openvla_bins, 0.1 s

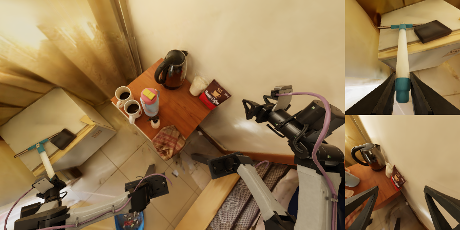R 331 -59 493, -24 -66 71, 97 -19 15, 90. L -697 368 721, -63 -42 65, 76 -52 39, 27. Camera 743, 11 -24 -96

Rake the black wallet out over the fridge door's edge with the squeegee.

128 128 128 128 128 128 255 128 128 128 127 129 128 0
